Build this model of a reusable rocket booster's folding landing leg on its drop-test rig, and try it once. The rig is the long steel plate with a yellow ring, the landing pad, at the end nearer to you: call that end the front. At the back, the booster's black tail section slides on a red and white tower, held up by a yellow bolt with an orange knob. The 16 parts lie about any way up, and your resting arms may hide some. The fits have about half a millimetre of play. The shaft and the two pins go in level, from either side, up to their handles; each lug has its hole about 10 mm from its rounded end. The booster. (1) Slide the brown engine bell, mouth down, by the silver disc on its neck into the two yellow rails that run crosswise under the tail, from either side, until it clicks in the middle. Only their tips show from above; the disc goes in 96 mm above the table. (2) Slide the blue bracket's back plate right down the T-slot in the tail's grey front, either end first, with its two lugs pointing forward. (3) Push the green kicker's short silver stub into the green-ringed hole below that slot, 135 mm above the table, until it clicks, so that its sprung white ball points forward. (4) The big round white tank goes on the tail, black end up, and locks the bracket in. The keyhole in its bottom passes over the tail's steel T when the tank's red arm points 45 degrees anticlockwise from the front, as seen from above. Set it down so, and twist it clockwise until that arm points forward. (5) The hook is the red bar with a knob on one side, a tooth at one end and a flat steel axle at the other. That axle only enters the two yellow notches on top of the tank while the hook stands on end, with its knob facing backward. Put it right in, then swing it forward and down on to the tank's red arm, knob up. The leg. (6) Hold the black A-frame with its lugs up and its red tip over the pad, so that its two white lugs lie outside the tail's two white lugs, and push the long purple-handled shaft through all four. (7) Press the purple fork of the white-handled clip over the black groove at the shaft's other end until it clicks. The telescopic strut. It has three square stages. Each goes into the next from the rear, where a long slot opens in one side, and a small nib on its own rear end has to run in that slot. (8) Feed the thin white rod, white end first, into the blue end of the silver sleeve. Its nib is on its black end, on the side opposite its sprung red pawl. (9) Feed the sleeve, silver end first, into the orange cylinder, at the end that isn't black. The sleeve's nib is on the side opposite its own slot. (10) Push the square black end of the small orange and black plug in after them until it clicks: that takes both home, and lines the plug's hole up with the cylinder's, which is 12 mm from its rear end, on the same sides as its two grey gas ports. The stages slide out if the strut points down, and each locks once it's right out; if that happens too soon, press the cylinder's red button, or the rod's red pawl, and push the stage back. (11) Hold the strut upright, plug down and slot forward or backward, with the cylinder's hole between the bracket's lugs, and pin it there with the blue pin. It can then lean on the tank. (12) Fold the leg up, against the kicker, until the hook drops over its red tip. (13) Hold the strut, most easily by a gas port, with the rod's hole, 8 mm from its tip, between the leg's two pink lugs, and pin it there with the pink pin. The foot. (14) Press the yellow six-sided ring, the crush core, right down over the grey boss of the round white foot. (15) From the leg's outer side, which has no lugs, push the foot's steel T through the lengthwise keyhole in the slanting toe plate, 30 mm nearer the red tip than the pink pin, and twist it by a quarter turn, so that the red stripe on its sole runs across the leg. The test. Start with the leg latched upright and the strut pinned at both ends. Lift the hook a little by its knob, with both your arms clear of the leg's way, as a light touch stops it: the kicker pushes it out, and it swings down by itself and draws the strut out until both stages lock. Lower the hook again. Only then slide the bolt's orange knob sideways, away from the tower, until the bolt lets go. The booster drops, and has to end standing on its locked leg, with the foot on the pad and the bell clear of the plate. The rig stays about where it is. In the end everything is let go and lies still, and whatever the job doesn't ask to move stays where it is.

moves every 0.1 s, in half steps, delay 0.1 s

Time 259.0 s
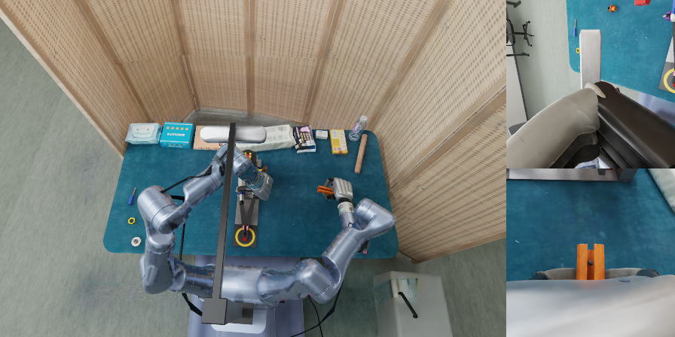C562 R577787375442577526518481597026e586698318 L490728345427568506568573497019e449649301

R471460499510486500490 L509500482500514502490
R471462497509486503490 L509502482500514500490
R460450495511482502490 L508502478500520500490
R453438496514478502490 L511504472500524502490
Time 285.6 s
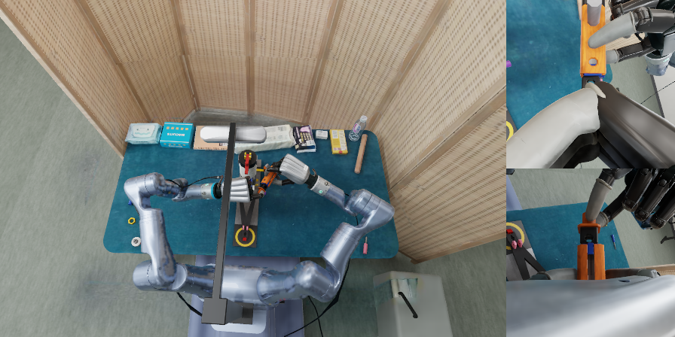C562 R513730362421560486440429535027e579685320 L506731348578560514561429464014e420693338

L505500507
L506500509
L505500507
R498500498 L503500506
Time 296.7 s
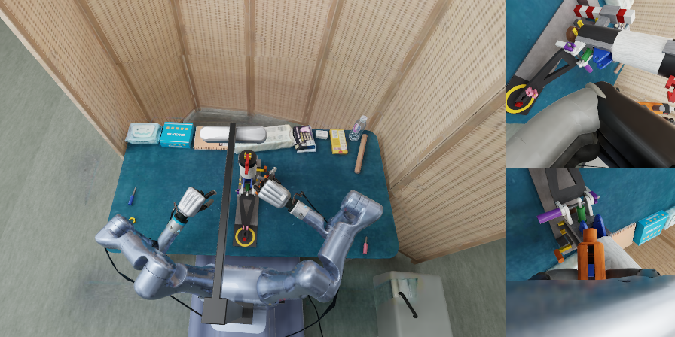C562 R508755365467573560414451512027e577699325 L458764355572558539538421548029e386729314

R476536490512504488490 L461532507489478496500
R476534492512502488490 L459530507491478494500
R472542493519504480490e466546516 L449538509488472492500e488534445
R474536492512502486490e468536514 L460532505491478495500e487526449
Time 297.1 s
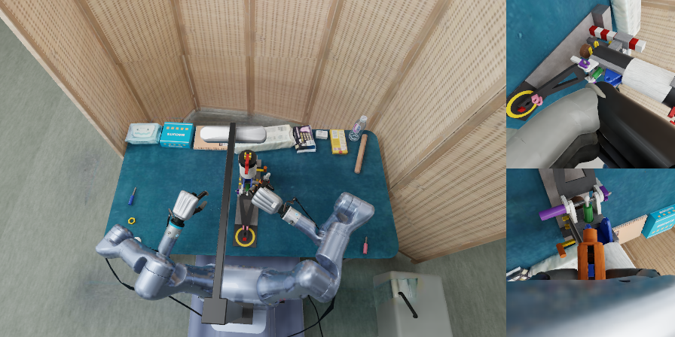C562 R504763364479567571408461510027e574708327 L449771357567558546525424560029e385735307

R472534493512500486490 L459530507493476495500
R469538497521502480490 L451536509491472494500
R472532493514500485490 L461528507491478495500
R473528499514500485490 L461526507493478495500
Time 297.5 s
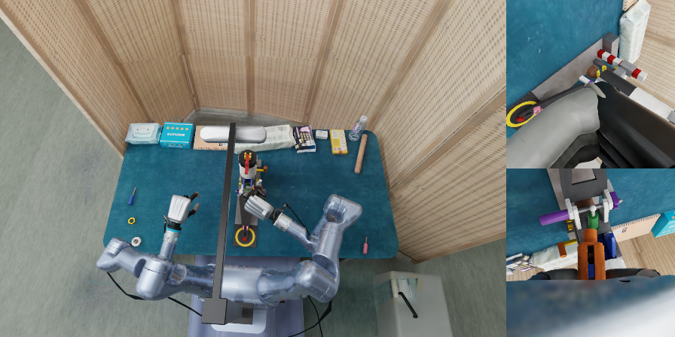C562 R499772363489561579404474507027e567717329 L440779358559560554510428569029e384742297

R470532503521502480490 L448534507490470492500
R473526499514500485490 L460526505493478495500e501518461
R478522504514498485490e461516507 L461524507493478493500e501518461
R476524512521498478490e453518508 L447534509490470492500
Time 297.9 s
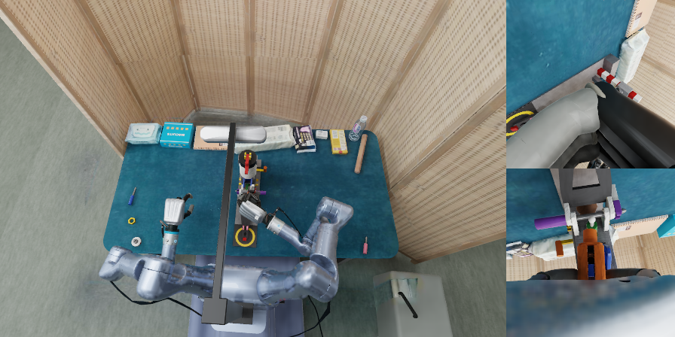C562 R495777364498551586401486506027e562722330 L431785359552561560494433574029e385746291

R481518505514498485490 L463524507493478495500
R487510520508498490490 L463522507495478493500
R491506540512498488490 L447532509492470489500
R493502530509498492490 L462522505495478495500
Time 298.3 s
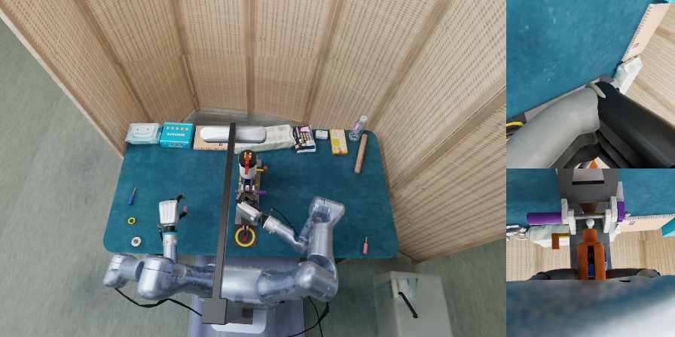C562 R492781367502544590400495504027e558724331 L423791360545562564478437575029e386749287

R495498509 L463518507495478495496
R496496499 L447528509492470489500
R496496499e484498503 L437532509490464488500
R496498499e484498503 L439530509490464488500
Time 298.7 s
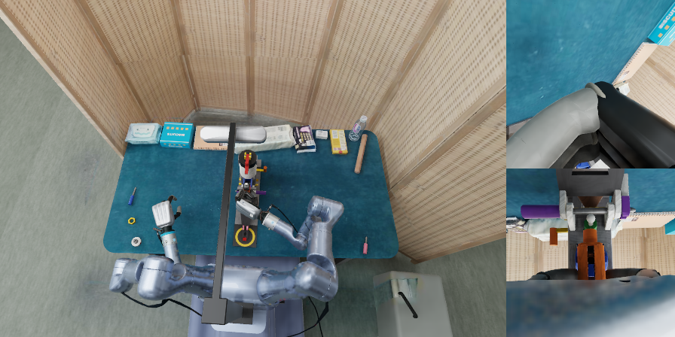C562 R492781370502541591400497504027e556723331 L413797361536563569460444572029e389752284

L439528509492464487500
L441528510494464487500
L439526511493464485500
L437524509493466485500
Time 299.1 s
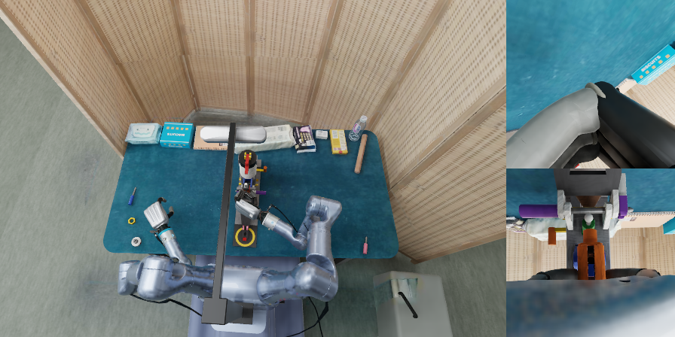C562 R492781370502541591400497503027e555723332 L399805362522566572434455561029e393756282

L437522511493466485500
L439522511493466485500
L440518515495466483500
L437518513493466483500
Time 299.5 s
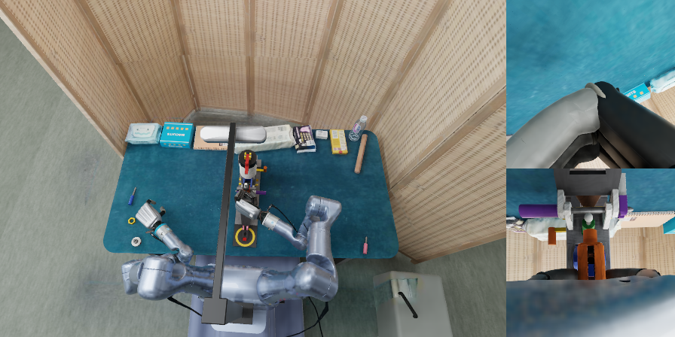C562 R492781370502541591400497503027e555723332 L387810363512568572419465546029e395757283

L436516515495466483500
L436516515497466482500
L433514514495468483500e494488536
L431514514495468481500e489482541
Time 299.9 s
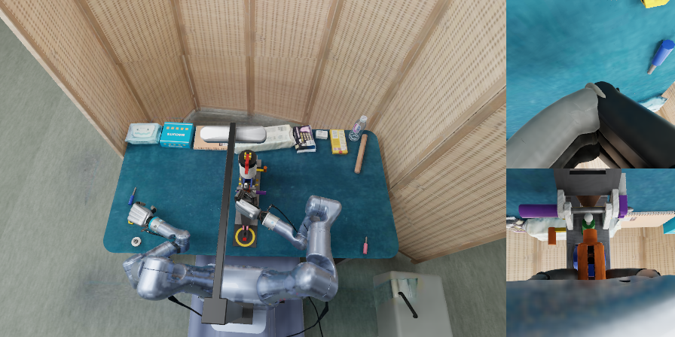C562 R492781370502541591400497503027e555723332 L374815364503571570406479526029e396757287

L456502514500482490500
L460504513500484490500
L451512509496480487500
L448506513498480488500
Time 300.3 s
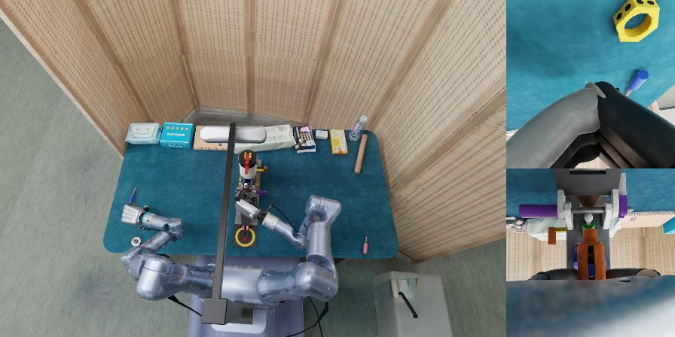C562 R492781370502541591400497503027e554723332 L363818365500573568401490511029e394754293

Re490498502 L459506511499486492500
Re490498502 L467506510499490494500
L473506507499492494500
L479504506499492494500
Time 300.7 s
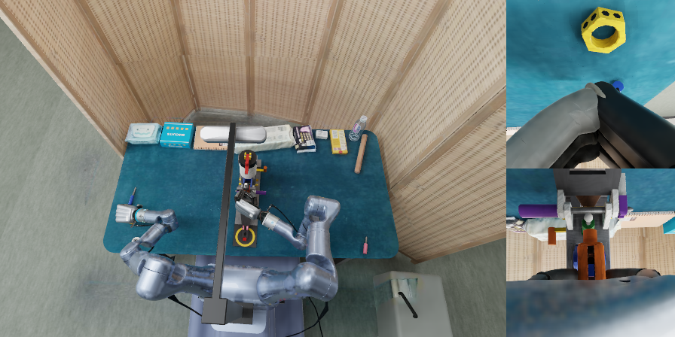C562 R491781370502541591400497503027e554723332 L355820366497575566400496501029e394753296

L483502507499494496500e495488517
L485500509502496498500
L487500506500498498500
L489504504499496496500
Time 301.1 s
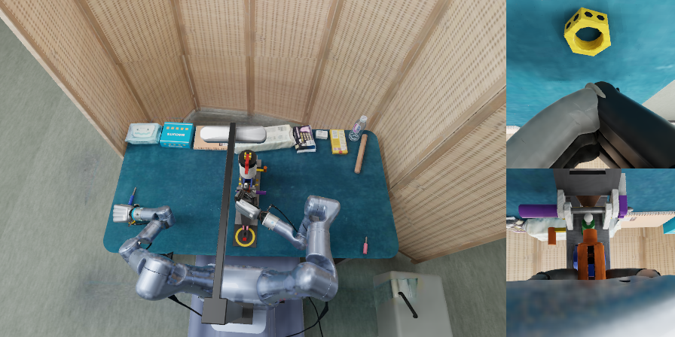C562 R492781370502541591400497503027e553723332 L352821367497576565400499497029e393751299

L487500506
L493500507500498498500
L497500505
L499498506
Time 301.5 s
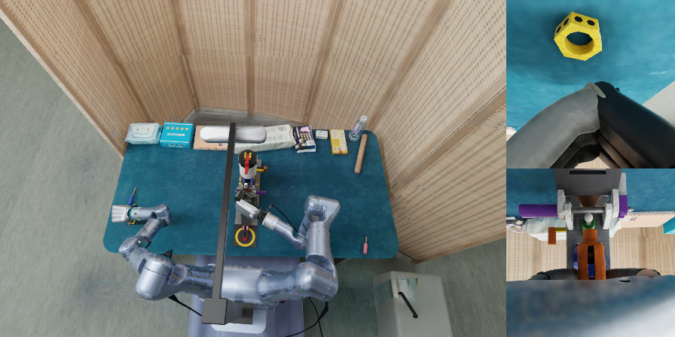C562 R492781370502541591400497503027e553723332 L350822367497576565400500495029e393751300

L501496504
L501496504
L501498504
hold
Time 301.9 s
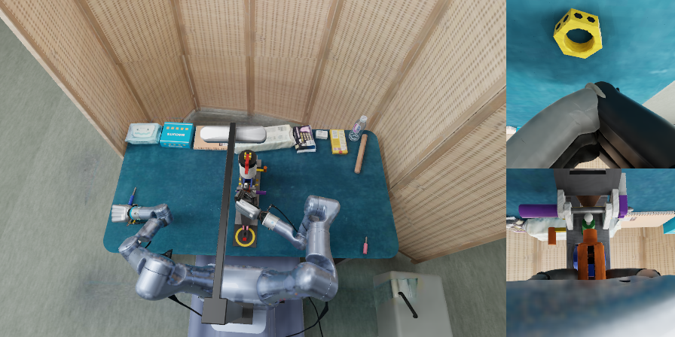C562 R492781370502541591400497503027e553723332 L350822367497576565400500495029e394751300

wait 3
L500510512502498500500
L501518520
L503520518500498500500
L498516513
L498514511500496502500
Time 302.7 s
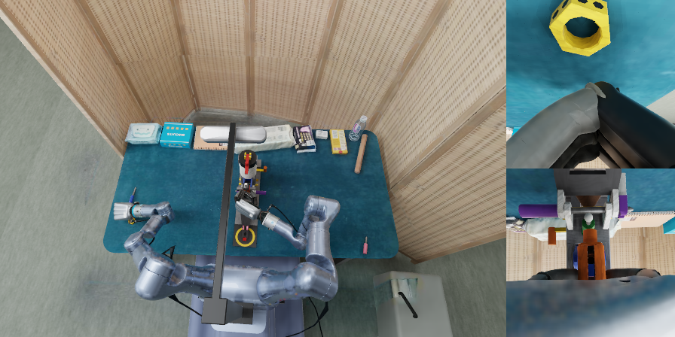C562 R492781370502541591400497503027e553723332 L350825371496575566400500493029e398751305

L499510506
L501510504
L501514506
L503516508
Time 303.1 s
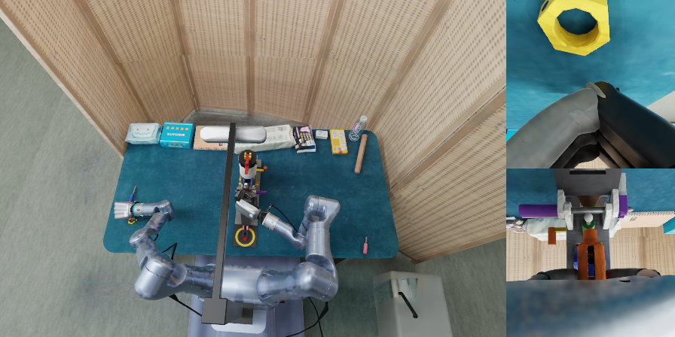C562 R492781370502541591400497503027e553723332 L349826373493575566400498491029e401752308

L509516505
L513518502
L504508501500500498473
L498502498498500500473e497494507
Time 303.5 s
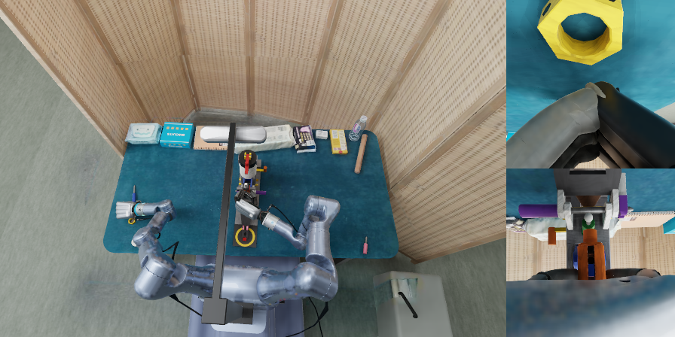C562 R492781370502541591400497503027e553723332 L350828374495575566400500492019e403752309

hold
L498496502
hold
hold
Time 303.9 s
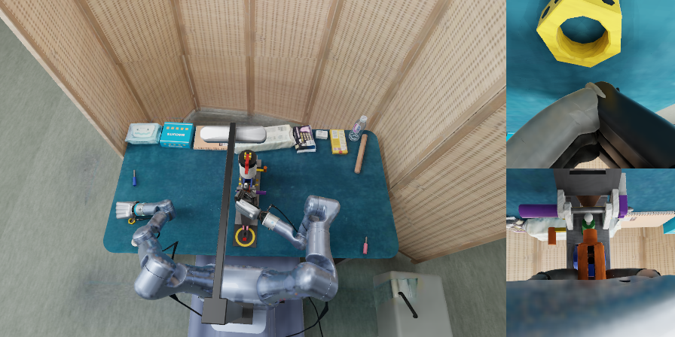C562 R492781370502541591400497503027e553723332 L350828374495575566400500492000e403751310

hold
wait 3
L500500500500500500530
L500500500500500500530
L500500500500500500518
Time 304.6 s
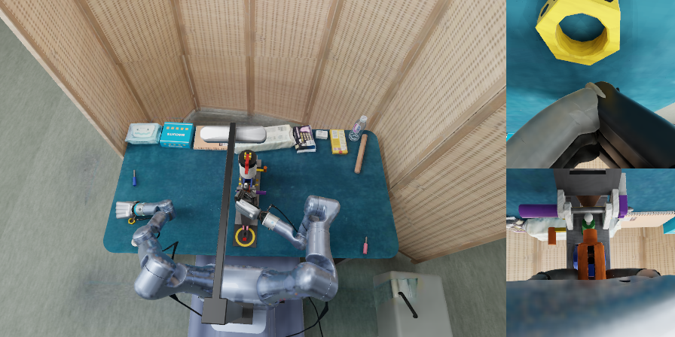C562 R492781370502541591400497503027e553723332 L350828373495575565400500492015e403751310

L500500500500500500506
hold
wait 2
L500486488
L500474476500502500500
